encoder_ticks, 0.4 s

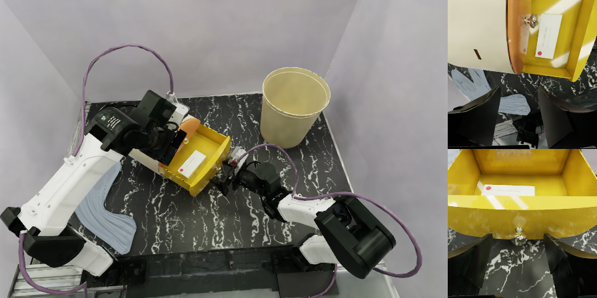R joints 33 80 20 51 -22 -2, 283 -49 128, 57 81 -14, 82 -58 -1, 79. L joints -42 95 111 -79 -16 -3, 285 113 277, 51 -10 -85, -52 -83 -21, 58. Camera -85 -47 869, 52 -3 -85, -6 -100 -1
2424,2960,2281,2631,1798,2021,79,1572,3133,3315,1154,1868,2019,58

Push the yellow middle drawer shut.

2459,3065,2375,2655,1837,2033,80,1664,3006,3205,1214,1874,1997,57
